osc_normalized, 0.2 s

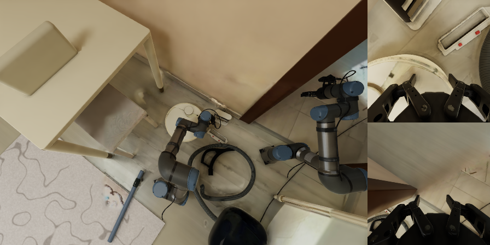R 321 -657 463, 32 -6 -95, -27 -96 -3, 76. L 392 36 78, 0 2 -100, -100 -3 0, 88. Camera 74 272 1504, 27 -7 -96, -27 -96 -1

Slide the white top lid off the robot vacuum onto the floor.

[-0.040, 0.031, 0.027, 0.007, 0.037, -0.051, -0.58, -0.064, 0.041, 0.000, 0.000, 0.001, -0.130, -1.00]
